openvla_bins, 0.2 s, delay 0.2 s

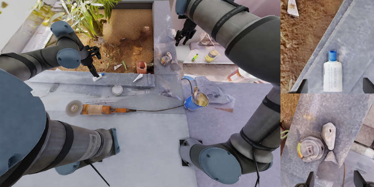R 299 -368 674, -10 48 87, 92 -28 26, 66. L -324 -154 663, 2 38 93, 51 80 -33, 87. Camera 648, -2 -37 -93

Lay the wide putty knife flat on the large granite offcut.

120 127 144 124 136 126 193 128 128 128 128 128 128 254
